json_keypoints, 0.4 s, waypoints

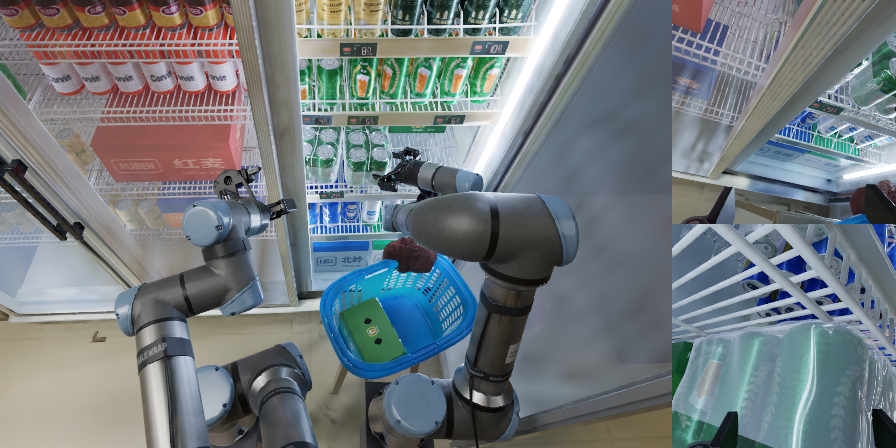R 674 -172 63, 60 65 -47, -79 57 -22, 88. L 384 110 206, 59 -19 -79, 21 -90 38, 87. Camera -135 -36 984, 54 0 -84, 3 -100 2
{"right": {"points": [602.0, -249.7, 119.9, 716.5, -203.0, 75.1, 631.5, -141.5, 51.3]}, "left": {"points": [313.2, 133.2, 299.7, 395.0, 61.6, 225.9, 372.5, 158.1, 185.2]}}

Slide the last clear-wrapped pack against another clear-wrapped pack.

{"right": {"points": [612.3, -261.8, 120.8, 726.1, -213.3, 76.0, 640.1, -153.1, 52.1]}, "left": {"points": [313.3, 133.2, 299.8, 395.0, 61.4, 225.9, 372.5, 158.3, 185.1]}}
